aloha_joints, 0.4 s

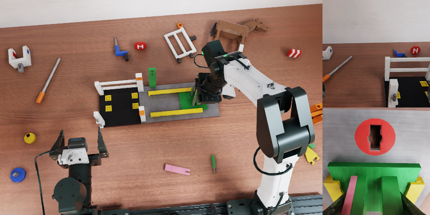R joints 13 121 85 -50 -15 102, 382 -111 39, -1 26 -97, -100 -4 0, 42. L joints 4 1 0 -5 2 3, 243 260 187, 99 3 -10, 3 -100 -4, 96. Camera 49 61 910, 33 -4 -94, -8 -100 1
[0.066, 0.010, 0.004, -0.087, 0.041, 0.046, 1.00, 0.227, 2.119, 1.477, -0.869, -0.267, 1.782, 0.43]

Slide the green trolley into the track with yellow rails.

[0.066, 0.010, 0.004, -0.087, 0.041, 0.046, 1.00, 0.230, 2.125, 1.486, -0.875, -0.270, 1.777, 0.55]
